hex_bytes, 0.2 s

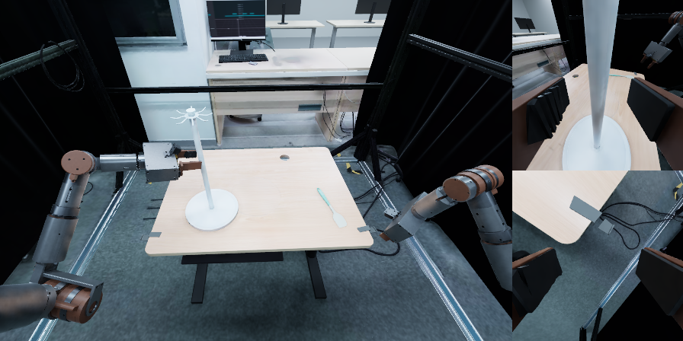R 441 619 427, -1 95 30, 75 -19 63, 72. L -199 435 562, 88 26 40, 42 -1 -91, 56. Base. Camera 696, 0 65 76, 100 1 0

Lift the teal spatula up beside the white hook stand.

80080080080080080000A8398037B88008008003728008007FD
